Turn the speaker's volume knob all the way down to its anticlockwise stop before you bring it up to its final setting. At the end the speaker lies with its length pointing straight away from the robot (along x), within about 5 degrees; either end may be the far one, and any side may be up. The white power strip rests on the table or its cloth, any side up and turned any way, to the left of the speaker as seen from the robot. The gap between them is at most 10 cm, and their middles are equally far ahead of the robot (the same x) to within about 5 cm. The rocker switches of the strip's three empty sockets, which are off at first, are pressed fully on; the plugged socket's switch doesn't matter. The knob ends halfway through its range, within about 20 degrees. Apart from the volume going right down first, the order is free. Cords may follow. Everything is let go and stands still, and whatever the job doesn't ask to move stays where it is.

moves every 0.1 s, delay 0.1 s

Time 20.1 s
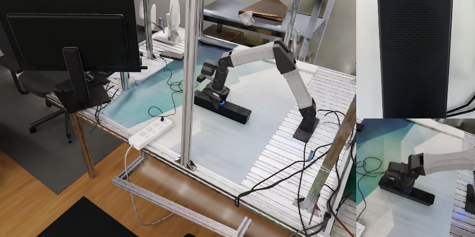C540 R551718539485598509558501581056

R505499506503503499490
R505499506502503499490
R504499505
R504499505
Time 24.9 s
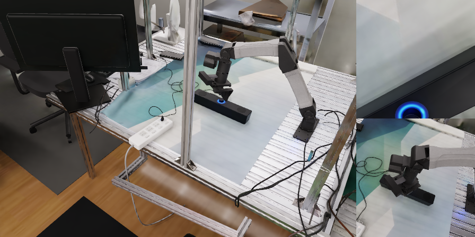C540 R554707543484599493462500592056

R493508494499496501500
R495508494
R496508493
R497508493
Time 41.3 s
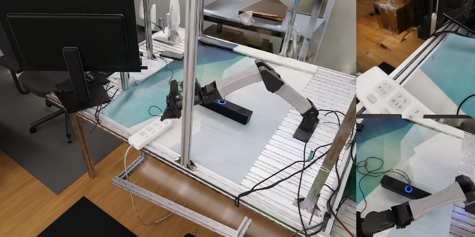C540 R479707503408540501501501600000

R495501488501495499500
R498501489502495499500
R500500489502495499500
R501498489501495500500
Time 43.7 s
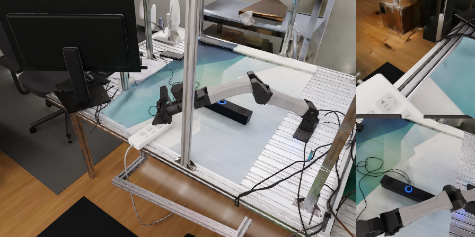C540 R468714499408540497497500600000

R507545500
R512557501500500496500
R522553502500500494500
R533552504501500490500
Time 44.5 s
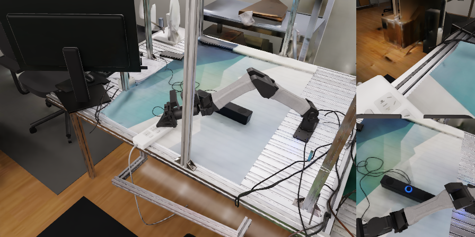C540 R475716499404528497496500600000

R562548512500500486500
R563547514500501486500
R564546516500501486500
R565545517501501486500
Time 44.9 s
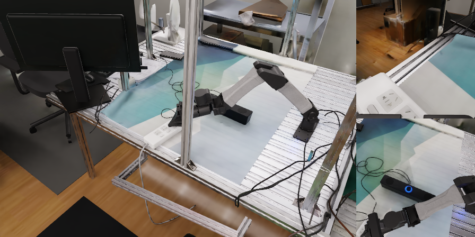C540 R488716500404528496495500600000

R565544518501501486500
R565543518501502486500
R565543518501502486500
R566542518501502486500
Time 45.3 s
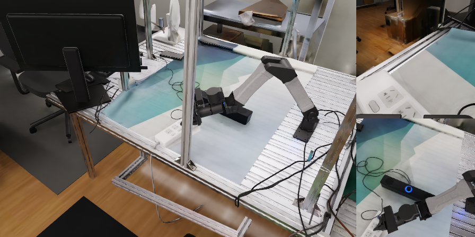C540 R502716503404528495495500600000

R567541518501502487500
R567541518500502487500
R567540517500502487500
R567539516500502487500
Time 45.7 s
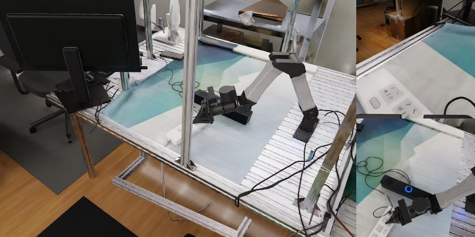C540 R516716506404528495495500600000

R554523513500502486500
R540507510500502486500
R527490507501501489500
R520476507501502494500
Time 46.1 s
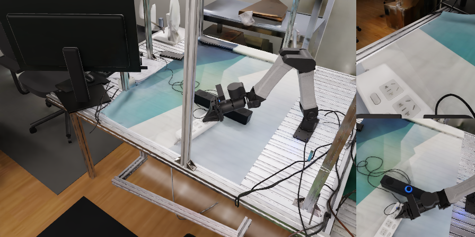C540 R528716508407536495495500600000

R514476507503497493500
R508476508504492492500
R502475509506488493500
R501473507506485494500
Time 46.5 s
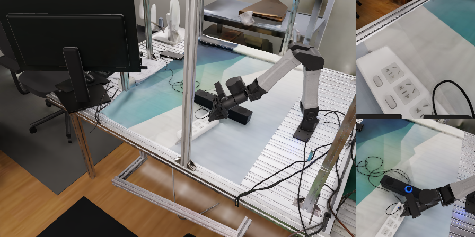C540 R534716509416553492491500600000

R500472505507483494500
R499471504507482494500
R498472505507482495500
R499477506507482494500
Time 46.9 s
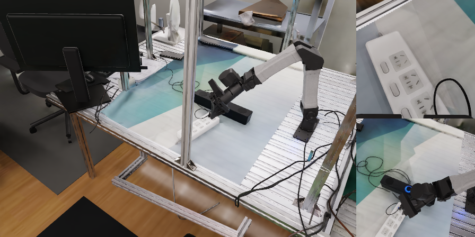C540 R537712510428567482475499597000

R500485507507483491500
R501493507507483490500
R501496507507483489500
R501495508507483489500
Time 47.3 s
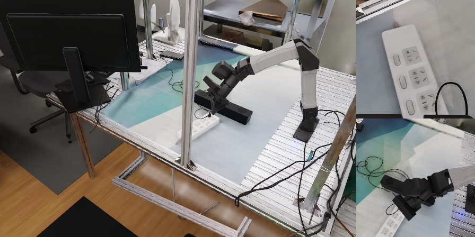C540 R539707510444579474458499591000

R499493509507483490500
R498493510507483491500
R497496509505488496500
R495499508503493500500
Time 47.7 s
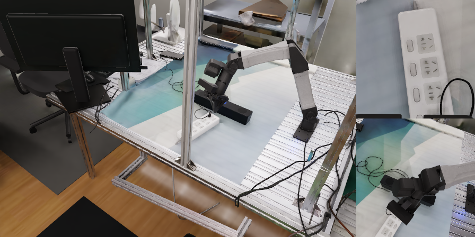C540 R540705511462588471443503582000

R498500506502497501500
R499501505
R500501505
R500501504
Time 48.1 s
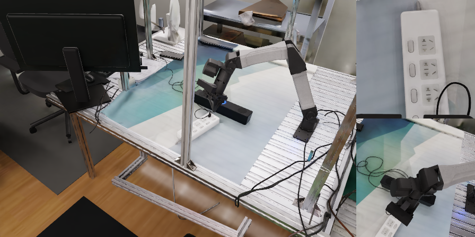C540 R539705512463588470439501579000

R500501504
R500501503
R500501502
hold
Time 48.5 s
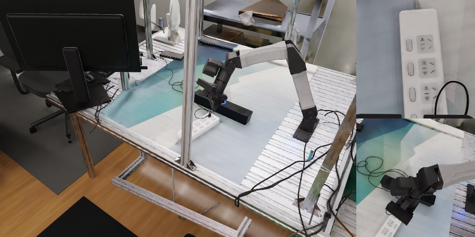C540 R539705513463588471439501579000

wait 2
R493505494500502501500
R486508487500504501500
R489508488499504500500
R491510484499505499500
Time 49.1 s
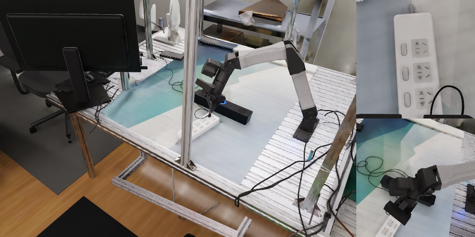C540 R537707512461587471440500580000

R488507483500505501500
R488506482500505501500
R494506485500504499500
R496507489500504499500
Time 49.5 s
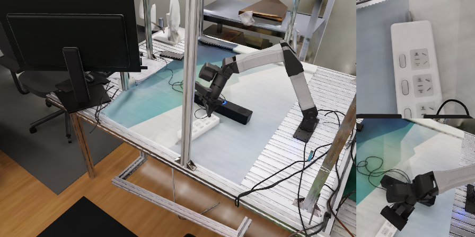C540 R533709509459587472443500582000

R495507492501504500500
R496507491501504500500
R499510490501504499500
R500512489500503498500
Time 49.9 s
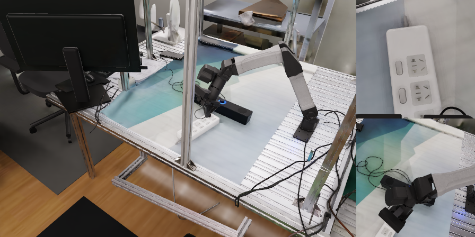C540 R530710508456586473445498584000

R503515490500503497500
R505516491500503496500
R507514491500502496500
R507511492500502496500
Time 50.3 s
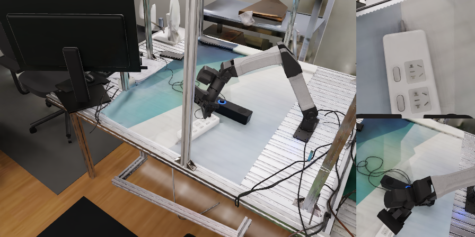C540 R529712507455585474447498585000

R507510492501501497500
R506509492501501497500
R507509492501501497500
R506506494
